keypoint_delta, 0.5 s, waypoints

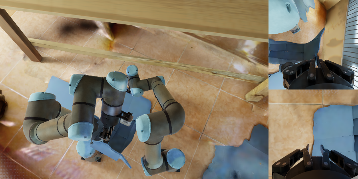R -14 1409 600, -1 100 0, -49 -1 -87, 49. L -120 868 135, -20 82 -54, -28 -58 -77, 8. Camera 1471, 0 92 39, 100 0 0

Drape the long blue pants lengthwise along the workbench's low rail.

R501536499483499465522500536 L500500500502505506497496494
